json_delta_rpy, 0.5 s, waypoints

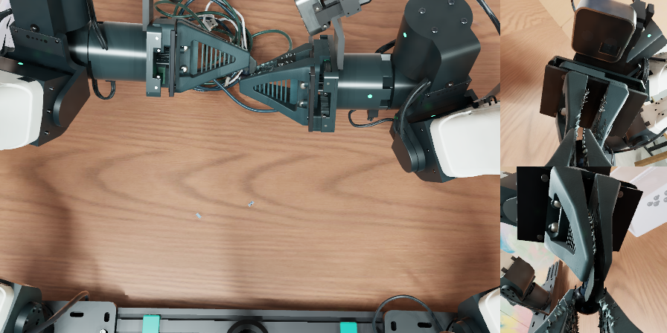R 251 2 185, 3 100 -4, 81 -5 -59, 14. L 268 17 203, 2 -99 -13, -63 -11 77, 6. Camera -8 -9 685, 32 2 -95, 3 -100 -1

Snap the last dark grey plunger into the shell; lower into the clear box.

{"right": {"position": {"x": -0.2, "y": -0.4, "z": 2.0}, "rotation": {"roll": 0.1, "pitch": -0.3, "yaw": -0.2}, "grip": 0.08}, "left": {"position": {"x": -5.5, "y": 0.9, "z": -0.6}, "rotation": {"roll": 0.9, "pitch": -14.4, "yaw": -1.8}, "grip": 0.00}}
